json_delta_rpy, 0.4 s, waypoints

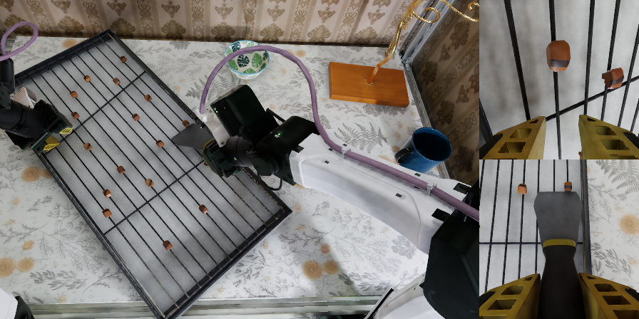R 332 -22 128, 45 34 -83, 65 -75 5, 31. L 414 331 49, 29 -24 -93, 59 -72 37, 25. Camera -11 -5 727, 47 -8 -88, -3 -100 7

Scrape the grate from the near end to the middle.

{"right": {"position": {"x": 47.4, "y": 40.4, "z": 6.0}, "rotation": {"roll": 3.1, "pitch": -1.0, "yaw": 0.6}, "grip": 0.00}, "left": {"position": {"x": -18.2, "y": -5.4, "z": -11.9}, "rotation": {"roll": -0.7, "pitch": 5.0, "yaw": -0.7}, "grip": 0.28}}
